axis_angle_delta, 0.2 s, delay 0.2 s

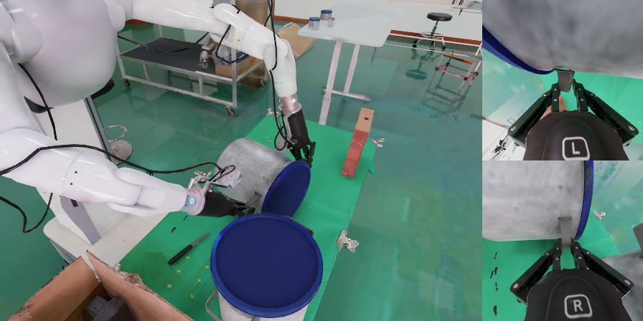R 513 90 151, 26 71 -65, 96 -25 10, 19. L 578 390 147, 33 7 -94, -93 17 -31, 29. Camera 817 -427 841, -42 65 -64, 84 54 0

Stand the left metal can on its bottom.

right position: -0.1 -0.1 0.5; rotation: 0.32 -0.89 0.32 1.4; gripper: 0.0
left position: -0.1 0.0 0.5; rotation: -0.99 -0.15 -0.07 0.9; gripper: 0.0
